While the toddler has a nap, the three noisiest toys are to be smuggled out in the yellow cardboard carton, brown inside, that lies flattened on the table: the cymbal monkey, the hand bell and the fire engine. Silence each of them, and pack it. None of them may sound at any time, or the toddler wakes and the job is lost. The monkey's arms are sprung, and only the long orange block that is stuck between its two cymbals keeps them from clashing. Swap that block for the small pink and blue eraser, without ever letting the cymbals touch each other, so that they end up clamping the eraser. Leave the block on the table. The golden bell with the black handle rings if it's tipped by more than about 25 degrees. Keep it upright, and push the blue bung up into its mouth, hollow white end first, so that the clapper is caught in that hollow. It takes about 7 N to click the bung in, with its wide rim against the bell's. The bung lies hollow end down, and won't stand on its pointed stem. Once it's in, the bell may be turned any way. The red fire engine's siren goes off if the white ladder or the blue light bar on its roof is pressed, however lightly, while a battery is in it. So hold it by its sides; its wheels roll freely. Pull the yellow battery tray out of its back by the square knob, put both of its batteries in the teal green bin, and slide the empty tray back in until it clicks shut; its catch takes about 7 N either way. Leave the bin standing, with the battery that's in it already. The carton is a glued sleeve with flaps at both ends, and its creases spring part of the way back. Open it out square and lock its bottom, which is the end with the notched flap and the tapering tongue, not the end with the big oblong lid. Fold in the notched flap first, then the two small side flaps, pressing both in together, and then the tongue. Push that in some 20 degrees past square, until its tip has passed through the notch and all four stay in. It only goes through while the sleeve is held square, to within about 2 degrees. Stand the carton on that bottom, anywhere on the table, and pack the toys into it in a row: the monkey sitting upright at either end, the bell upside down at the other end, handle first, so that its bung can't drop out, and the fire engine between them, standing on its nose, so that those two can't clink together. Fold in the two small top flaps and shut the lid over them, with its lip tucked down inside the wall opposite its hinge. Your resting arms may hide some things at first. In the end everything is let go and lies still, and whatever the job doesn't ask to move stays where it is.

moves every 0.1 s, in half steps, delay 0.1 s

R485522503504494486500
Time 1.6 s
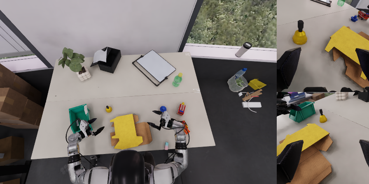C565 R521717312410520540543519588084e561711247 L441724305571536561570473434084e422709233

R468542507507486472500
R457560510512480460500
R457566510514478460500
R458566508517476463500
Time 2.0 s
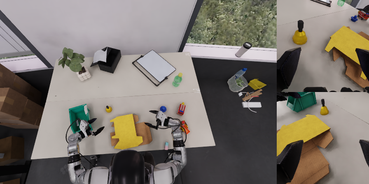C565 R515723313411531533537508592084e560711251 L441724305571536561570473434084e422709233

R462562506515476470500
R473546503511480477500
R479538500508478482500
R483532502505478487500
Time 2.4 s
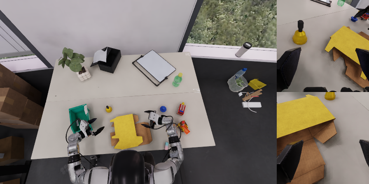C565 R509733314413544525525495597084e556711255 L441724305571536561570473434084e422709233

R483530502506478490500
R488526500503482490500
R492518498504488493500
R494514499501486494500
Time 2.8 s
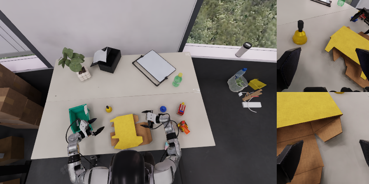C565 R507737314414548516513491599084e553710260 L441724305571536561570473434084e422709233

R491512499500482496500
R490514501499480495500
R490516497499480495500
R493514496499482495500
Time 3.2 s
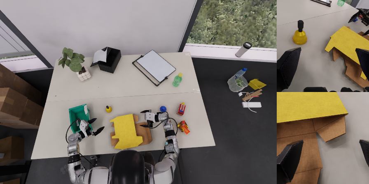C565 R505739313414550507503491600084e551709264 L441724305571536561570473434084e422709233

R497508498500490496500
R498504499
hold
hold
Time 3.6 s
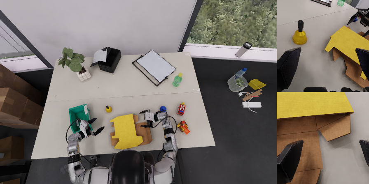C565 R505741313414551502498492600084e549708266 L441724305571536561570473434084e422709233

hold
hold
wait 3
R472510504500498500500
R446524505
